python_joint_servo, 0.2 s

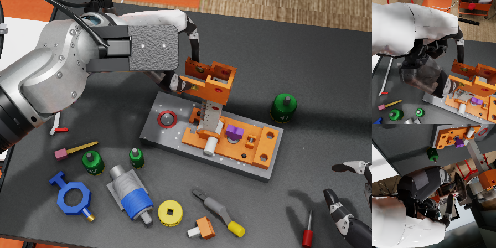R joints 12 -68 13 8 -14 -44 -43, 283 -187 219, 56 71 -42, 64 -6 76, 28, tips 11 83 183, 0 126 183, -11 82 116, -28 85 117, -46 87 119. L joints -89 45 -67 19 -27 34 -28, 412 6 217, -11 -52 -85, -99 15 3, 33, tips 6 -77 185, -4 -128 181, -16 -84 118, -33 -83 117, -51 -87 118. Camera 93 -33 765, 40 6 -91, 14 -99 0
right.servo_j([0.215, -1.190, 0.228, 0.144, -0.252, -0.761, -0.753])
right.gripper.move(0.028)
right.move_thumb(0.011, 0.083, 0.183)
right.move_index(0.000, 0.126, 0.183)
right.move_middle(-0.011, 0.082, 0.116)
right.move_ring(-0.028, 0.085, 0.117)
right.move_little(-0.046, 0.087, 0.119)
left.servo_j([-1.547, 0.781, -1.172, 0.326, -0.467, 0.591, -0.494])
left.gripper.move(0.033)
left.move_thumb(0.006, -0.077, 0.185)
left.move_index(-0.004, -0.128, 0.181)
left.move_middle(-0.016, -0.084, 0.118)
left.move_ring(-0.033, -0.083, 0.117)
left.move_little(-0.051, -0.087, 0.118)

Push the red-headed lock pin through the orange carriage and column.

right.gripper.move(0.034)
right.move_thumb(0.011, 0.084, 0.183)
right.move_index(0.000, 0.126, 0.182)
left.servo_j([-1.530, 0.776, -1.181, 0.332, -0.453, 0.569, -0.480])
left.gripper.move(0.000)
left.move_thumb(0.006, -0.076, 0.185)
